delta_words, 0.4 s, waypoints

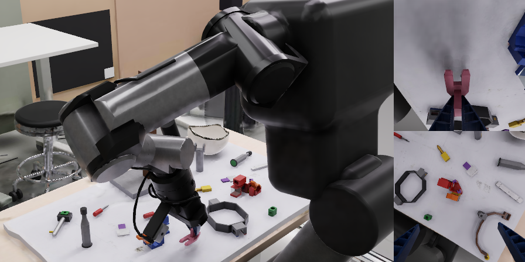R 227 544 1381, -37 92 -9, 31 22 93, 101. L -5 726 1087, 24 93 29, -73 -3 68, 7. Camera 768, 0 40 92, 100 0 0

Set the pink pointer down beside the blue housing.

R right 0 tipaway 0 L right 2 down 8 away 1 tipright 1 close 7
